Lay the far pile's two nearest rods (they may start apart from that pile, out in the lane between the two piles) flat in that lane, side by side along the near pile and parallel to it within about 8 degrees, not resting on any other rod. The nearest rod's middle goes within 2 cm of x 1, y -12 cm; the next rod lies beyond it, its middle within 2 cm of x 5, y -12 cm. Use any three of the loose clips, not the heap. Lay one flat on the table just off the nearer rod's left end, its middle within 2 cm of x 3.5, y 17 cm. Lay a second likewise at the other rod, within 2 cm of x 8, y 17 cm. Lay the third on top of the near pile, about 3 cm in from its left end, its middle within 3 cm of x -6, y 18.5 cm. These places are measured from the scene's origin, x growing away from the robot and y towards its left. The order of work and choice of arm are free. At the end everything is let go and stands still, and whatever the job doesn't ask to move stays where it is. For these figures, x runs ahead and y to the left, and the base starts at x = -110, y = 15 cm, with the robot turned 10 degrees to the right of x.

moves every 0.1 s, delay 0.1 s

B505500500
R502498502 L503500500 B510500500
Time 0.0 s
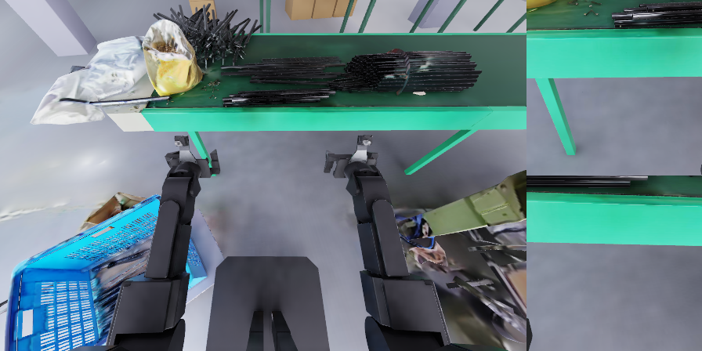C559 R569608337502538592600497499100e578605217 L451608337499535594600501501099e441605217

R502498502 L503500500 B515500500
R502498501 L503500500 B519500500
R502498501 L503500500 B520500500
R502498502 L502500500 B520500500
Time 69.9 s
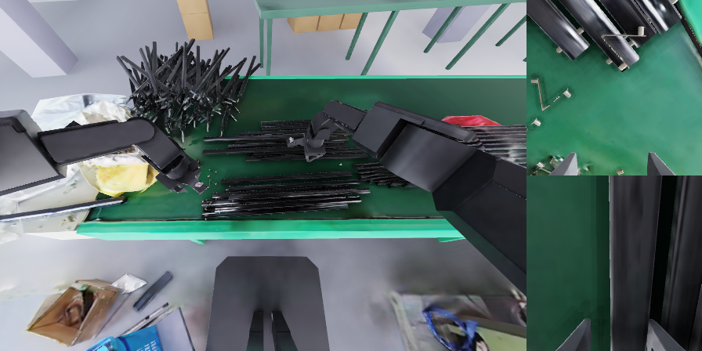C560 R549647357498600498497502600032e580557305 L442625313501600501441501419039e388539281

R495499502
R495499501
R495499498
R495499496
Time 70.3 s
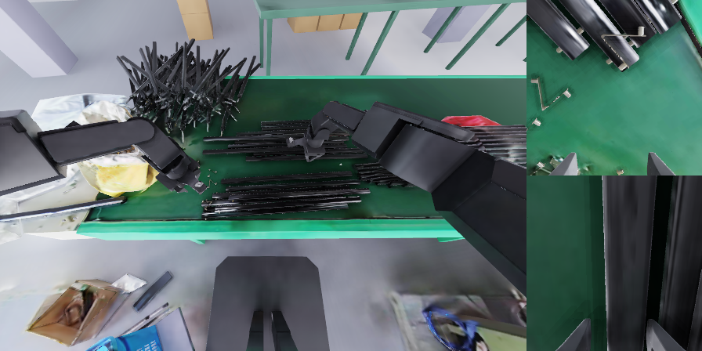C560 R549647358500600499497501600032e580558305 L442625313501600501441501419039e388539281

R493500494
R498504494
R497504497
R497504499
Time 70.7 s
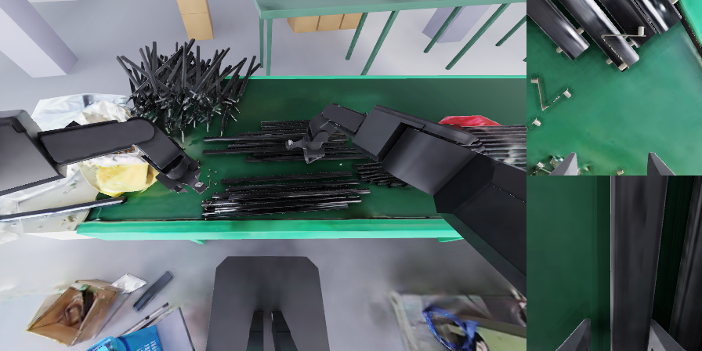C560 R549648356501600500496500600032e581559305 L442625313501600501441501419039e388539281

R496505499
R500500500
R500500500
R497500500
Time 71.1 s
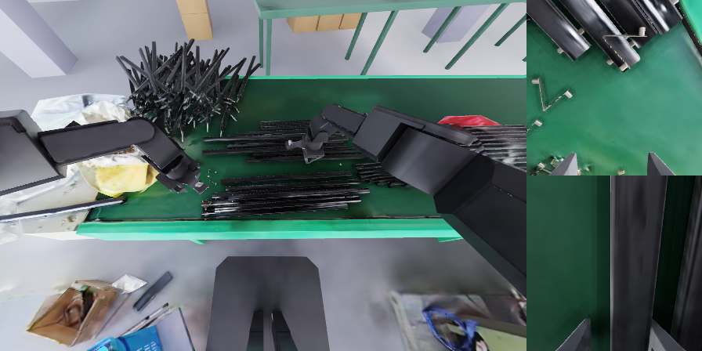C560 R548648356499600500496500600032e581559305 L442625313501600501441501419039e388539281

R497500500
R498499500500500500468
R498497500500500500468
R497498500500500501481
R498499500500499500481
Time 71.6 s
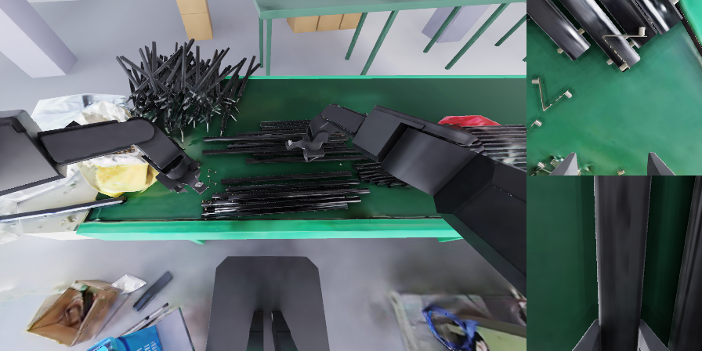C560 R548648356500600500496500600020e581559304 L442625313501600501441501419039e388539281

R498499500500500501481
R498498500
R494487499
R490475497
R475480495501498502490
R462489493502497503490
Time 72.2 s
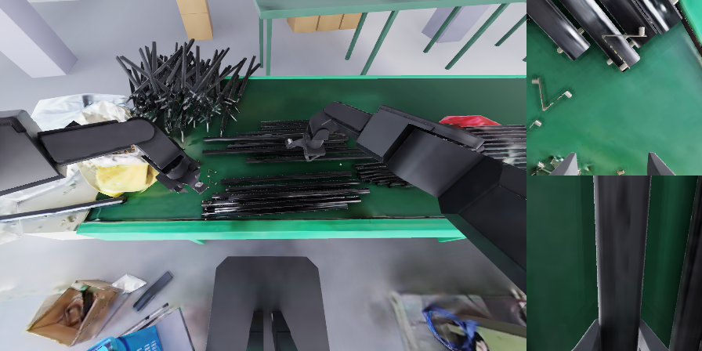C560 R548644355503600499497501600020e584559303 L442625313501600501441501419039e388539281

R459495490500497503490
R453496485500496504490
R454494487501497504490
R458494487501497504490
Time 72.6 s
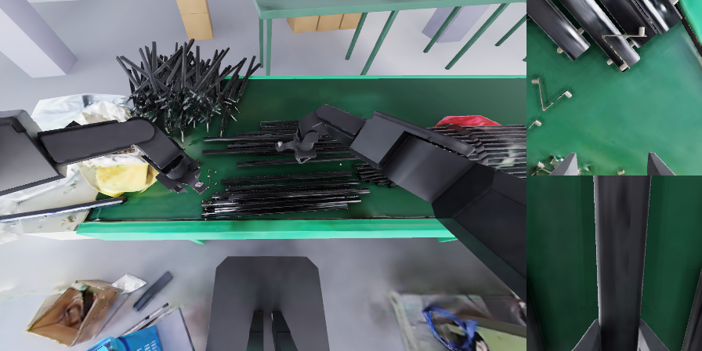C560 R540643351504600499495501600020e583562302 L442625313501600501441501419039e388539281

R470495492500498504490
R474497493500498504490
R478499494
R476501492500499503490
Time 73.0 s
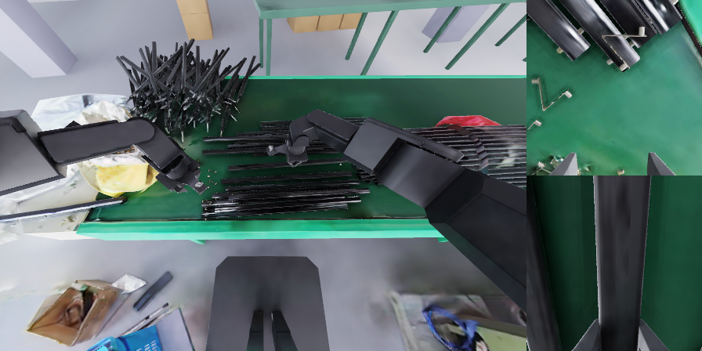C560 R531644347503600500493500600020e580566301 L442625313501600501441501419039e388539281

R476500492500498503490
R482499497500498503490
R486500500501499503490
R489503501
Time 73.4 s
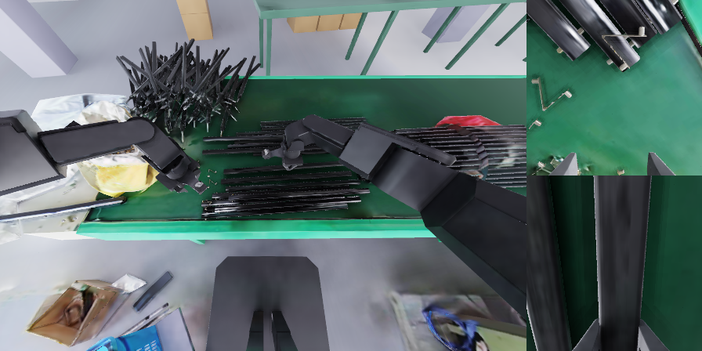C560 R527645344502600499492501600019e579568300 L442625313501600501441501419039e388539281

R491505499
R491507498
R493506499
R494503500
